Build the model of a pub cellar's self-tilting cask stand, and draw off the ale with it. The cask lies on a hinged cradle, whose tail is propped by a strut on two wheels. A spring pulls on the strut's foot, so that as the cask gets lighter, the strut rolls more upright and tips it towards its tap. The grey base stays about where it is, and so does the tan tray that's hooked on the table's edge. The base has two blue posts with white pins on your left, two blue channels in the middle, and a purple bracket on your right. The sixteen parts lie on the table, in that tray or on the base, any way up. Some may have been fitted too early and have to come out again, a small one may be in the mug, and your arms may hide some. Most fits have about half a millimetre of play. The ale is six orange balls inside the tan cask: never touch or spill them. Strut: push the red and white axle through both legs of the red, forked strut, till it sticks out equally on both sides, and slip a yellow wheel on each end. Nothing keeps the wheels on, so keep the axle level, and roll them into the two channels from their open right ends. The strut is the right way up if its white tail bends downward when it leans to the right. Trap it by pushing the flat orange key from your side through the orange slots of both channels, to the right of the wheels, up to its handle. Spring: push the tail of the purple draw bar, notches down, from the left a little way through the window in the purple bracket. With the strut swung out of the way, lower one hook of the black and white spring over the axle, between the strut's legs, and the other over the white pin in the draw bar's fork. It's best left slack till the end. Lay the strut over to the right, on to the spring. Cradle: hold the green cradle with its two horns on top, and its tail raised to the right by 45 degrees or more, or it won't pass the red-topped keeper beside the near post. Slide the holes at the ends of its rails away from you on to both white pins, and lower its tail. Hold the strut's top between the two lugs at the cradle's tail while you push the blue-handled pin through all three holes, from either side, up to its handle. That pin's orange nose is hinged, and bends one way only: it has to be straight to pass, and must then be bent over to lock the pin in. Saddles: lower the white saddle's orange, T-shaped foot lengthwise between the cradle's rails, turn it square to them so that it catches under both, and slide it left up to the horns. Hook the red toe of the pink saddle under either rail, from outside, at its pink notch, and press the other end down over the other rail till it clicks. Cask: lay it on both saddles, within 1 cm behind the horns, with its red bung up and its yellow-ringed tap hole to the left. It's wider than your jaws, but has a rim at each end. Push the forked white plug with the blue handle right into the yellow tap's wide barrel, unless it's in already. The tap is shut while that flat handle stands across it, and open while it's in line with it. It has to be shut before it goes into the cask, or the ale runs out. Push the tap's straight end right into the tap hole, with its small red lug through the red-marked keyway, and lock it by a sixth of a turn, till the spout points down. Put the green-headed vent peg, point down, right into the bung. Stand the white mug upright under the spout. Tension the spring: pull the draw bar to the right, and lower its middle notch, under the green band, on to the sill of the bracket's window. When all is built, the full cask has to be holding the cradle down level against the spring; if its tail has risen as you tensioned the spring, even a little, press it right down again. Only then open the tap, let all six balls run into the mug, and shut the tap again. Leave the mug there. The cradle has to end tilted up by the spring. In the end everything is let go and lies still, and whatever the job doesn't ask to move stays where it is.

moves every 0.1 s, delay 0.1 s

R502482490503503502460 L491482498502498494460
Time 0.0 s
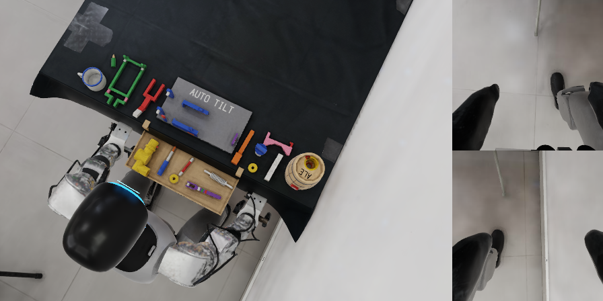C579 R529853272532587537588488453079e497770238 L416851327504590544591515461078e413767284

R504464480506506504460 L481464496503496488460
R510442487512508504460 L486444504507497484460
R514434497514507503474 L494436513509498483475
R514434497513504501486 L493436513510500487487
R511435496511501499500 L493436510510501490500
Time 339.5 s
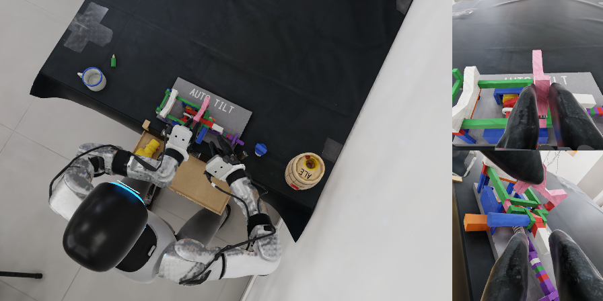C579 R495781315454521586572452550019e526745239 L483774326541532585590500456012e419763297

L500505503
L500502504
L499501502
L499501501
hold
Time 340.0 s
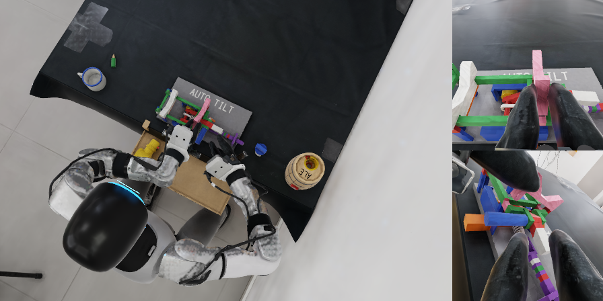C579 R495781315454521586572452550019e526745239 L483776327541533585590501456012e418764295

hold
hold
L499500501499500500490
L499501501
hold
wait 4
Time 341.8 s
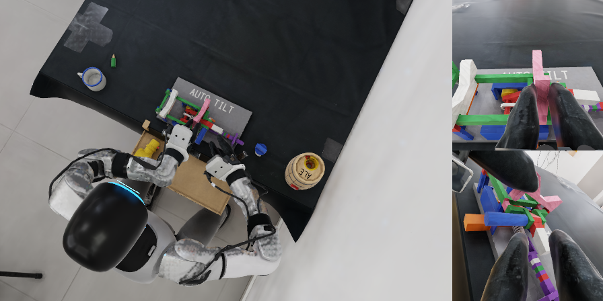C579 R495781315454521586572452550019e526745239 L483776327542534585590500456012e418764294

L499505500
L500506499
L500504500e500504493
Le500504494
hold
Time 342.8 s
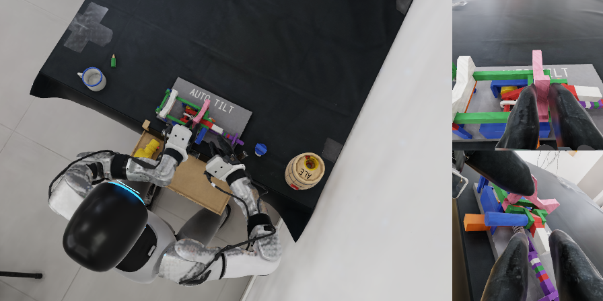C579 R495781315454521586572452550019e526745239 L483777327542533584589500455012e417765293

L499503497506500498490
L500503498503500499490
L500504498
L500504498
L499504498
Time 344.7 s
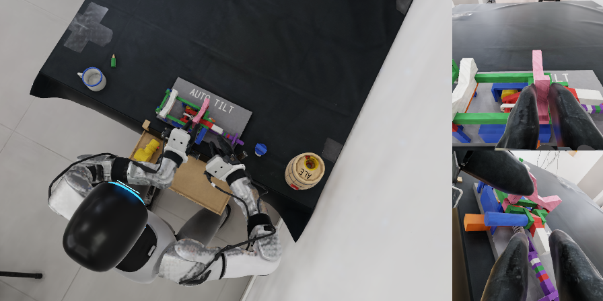C579 R495781315454521586572452550019e526745239 L483777326542526587590500456012e416766291

L500503498e501503495
L500503498e501502495
L501502498
L501502498
L500503498
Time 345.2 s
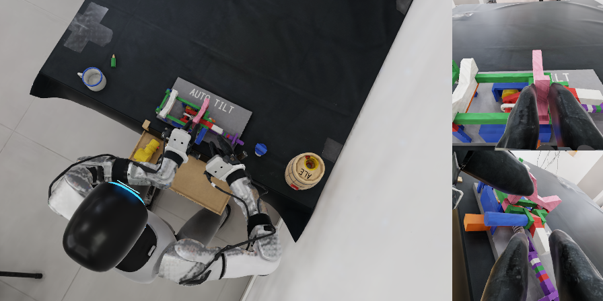C579 R495781315454521586572452550019e526745239 L483777326542526587590500457012e417766290

L500503498
L501503498
L501503498
L500503498
L500503498
L500503498
L500503498
L500503498
L501504497
L501504497
L501504497
L500504497
L500504497
L501503497
L501503498
L501503497
L500504497
L500504497
L501504497
L501503498
L501504498
L500504497
L501504497
L501504497498500501490
L501504497
L501504497
L501504497
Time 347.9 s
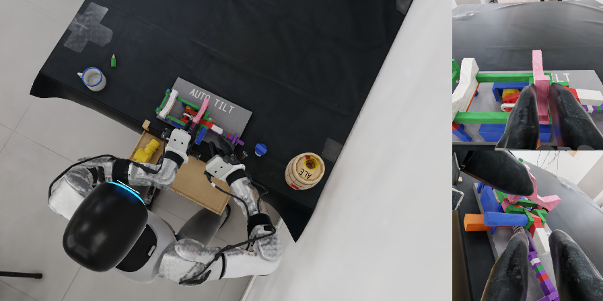C579 R495781315454521586572452550019e526745239 L482777326541526587591500458012e417767290

L501504497
L501504497
L501504497
L501504497
L501504497
L501504497
L501504497
L501504497
L501504497
L501504497
L501504497
L501504497
L501504497
L501504497
L501504497
L501504497
L501504497
L501504497
L501504497
L501504497
L501504497
L501504497
L501504497
L501504497
L501504497
L501504497499500501490
L501504497
L501504497
L501504497
L501504497
L501504497
L501504497
L501504497
L501504497
L501504497
L501504497
L501504497
L501504497
L501504497
L501504497
L501501498
L500498499499500500490
L501495500496502502490
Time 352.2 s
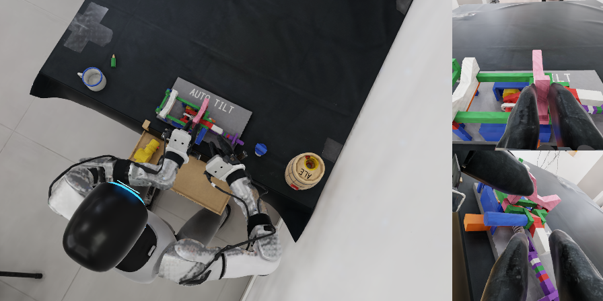C579 R495781315454521586572452551019e526745239 L483777326540526588591501458011e417766290

L501493502493503503490
L502494501494503502490
L501495501496502500490e500501499
L501496501e500502496
L501496501
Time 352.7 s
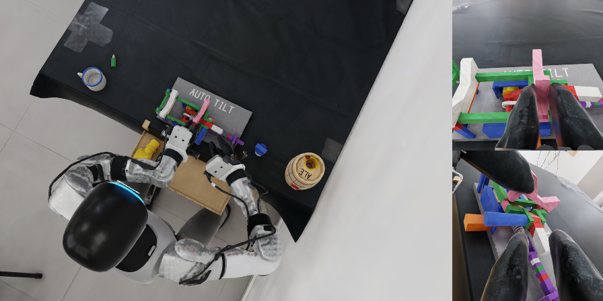C579 R495781315454521586572452551019e526745239 L482777326542534584589501455012e417766291

L501497501
L501497501
L501497501
L501497501
L501497501
L501498500
L501498500
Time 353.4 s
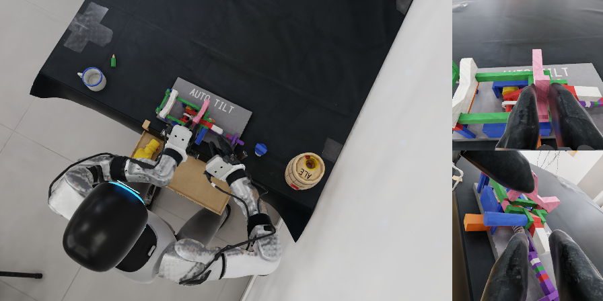C579 R495781315454521586572452551019e526745239 L483777326542535584589501455012e417766290

L501498500
hold
L500498501
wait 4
L500501500502500499490
L500503500503500498490
L499504499505500497490
L498506499505499498490
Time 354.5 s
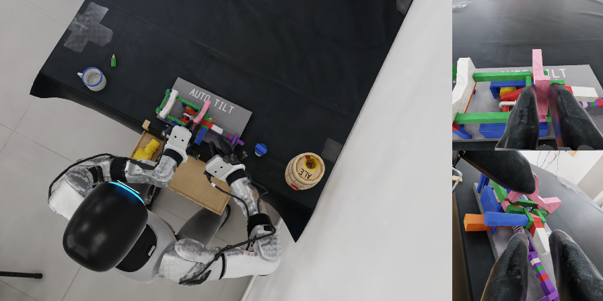C579 R495781315454522586572452551019e526745239 L483777326543532584589499454012e417767290

L498504499504500499490
L499503500
L499503499
L498503500
L498503500
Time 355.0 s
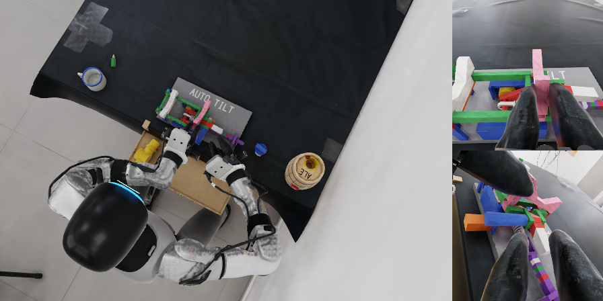C579 R495781315454522586572452551019e526745239 L483777326544528585589498455012e416767289

L499503500
L499502500
L499502500
L499502500
L499502500
L499502500
L499502500
L499502500
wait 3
L499501500
L499500500
L498500500
L498500501
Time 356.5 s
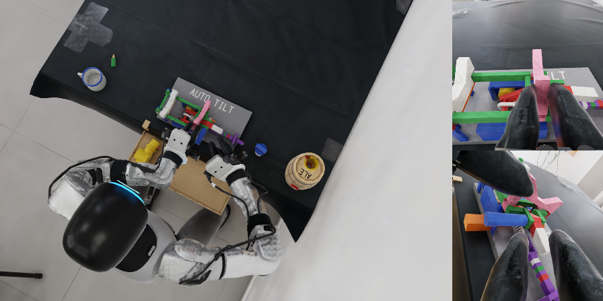C579 R495781315454522586572452551019e526745239 L483777325545528585589499454012e416767289

L497499501
L497499501
L498500501
hold
hold
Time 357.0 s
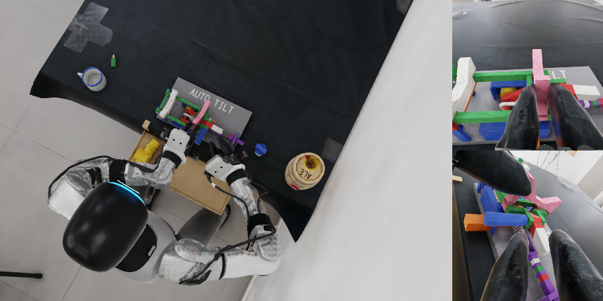C579 R495781315454522586572452551019e526745239 L482777326545528585589499454011e415767289

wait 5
L500501501
hold
L500501501
L499501500500499500490
hold
L499501500500498501490
hold
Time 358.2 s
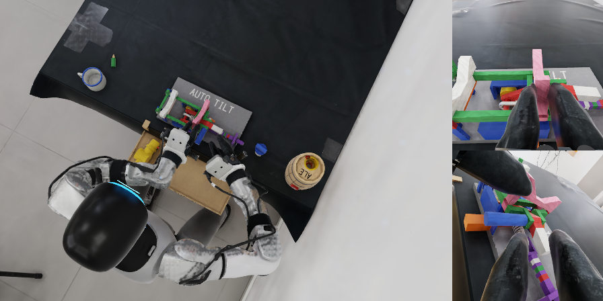C579 R495781315454521586572452551019e526745239 L482778326544528585589498455011e416767289

L499502500
hold
hold
hold
hold
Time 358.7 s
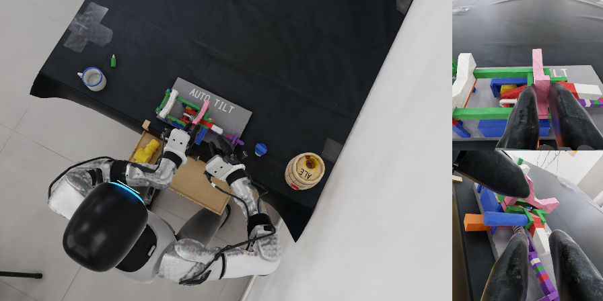C579 R495781315454522586572452551019e526745239 L482778326543529586589499455011e416767288

L499500499
L499500497502500500490
L498500496
L498500495502501500490
L498500495502501499490
L497500495
L498500496
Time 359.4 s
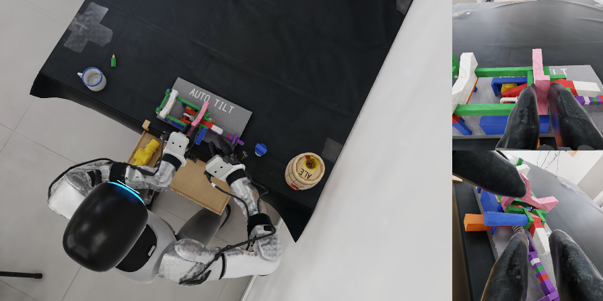C579 R495781315454522586572452551019e526745239 L482778324543526586589500455011e415767287

L499500498
hold
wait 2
L499502498505500498490
L498505497509500496490
L499506497511500494490
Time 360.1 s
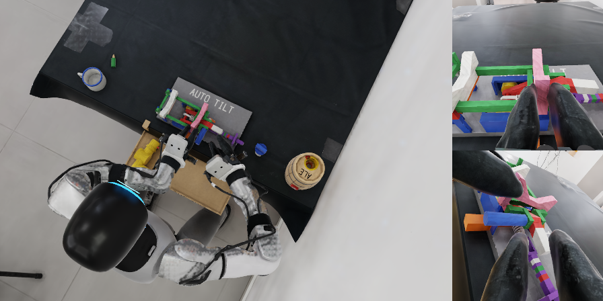C579 R495781315454522586572452551019e526745239 L481779323544521587589500455011e414768286

L499506498510500495490
L499505499509500496490
L500504499509501496490
L500505499509500496490
L500505499508500495490
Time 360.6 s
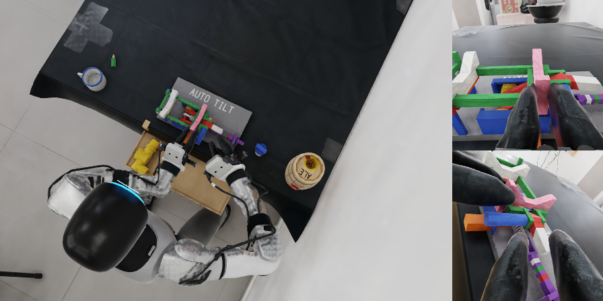C579 R495781315454522586572452551019e526745239 L481781322545505589589500455012e415769284

L500505499505500497490
L500503500
hold
hold
hold
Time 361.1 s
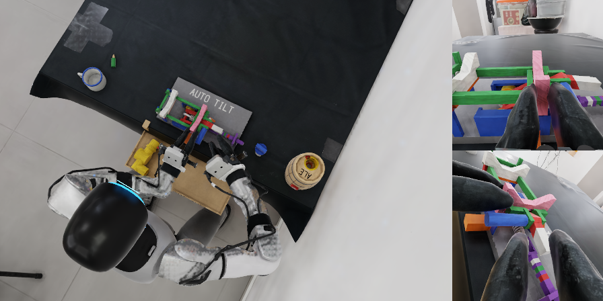C579 R495781315454522586572452551019e526745239 L481782322545499589589500455012e416769283

hold
L500501501500500501514
L500500500500501501510
L500500500500501500507
L504496499
L503496499
